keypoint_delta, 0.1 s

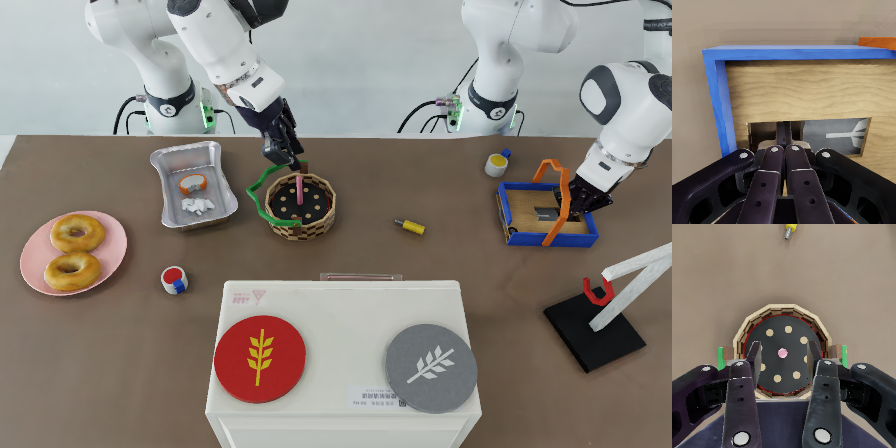R -54 720 688, 43 90 -3, -7 0 -100, 40. L 517 874 677, -11 99 1, -99 -11 0, 0. Camera 887, 2 80 59, 100 -3 0

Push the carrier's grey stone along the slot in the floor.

R500500500500500504499500495 L498498500484496500475498500
